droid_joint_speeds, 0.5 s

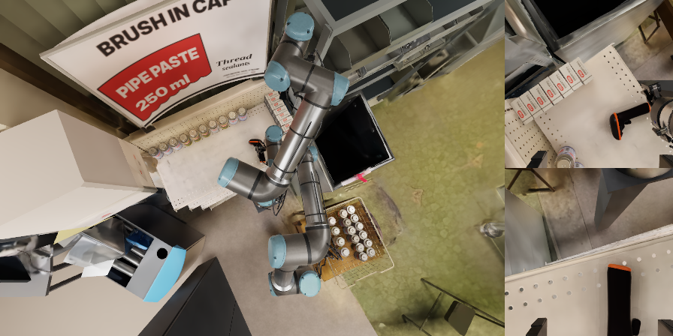R joints 159 -55 66 -102 -90 -6, 138 477 175, 0 0 -100, -97 25 0, 88. L joints 128 -90 52 -51 -90 -105, 237 605 572, 0 0 -100, -59 -81 0, 88. Camera -73 251 1365, 6 14 -99, 90 -44 -1

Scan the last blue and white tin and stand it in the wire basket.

[0.00, 0.00, 0.00, 0.00, 0.00, 0.00, 0.00, 0.00, 0.00, 0.00, 0.00, 0.00, 0.00, 0.00]
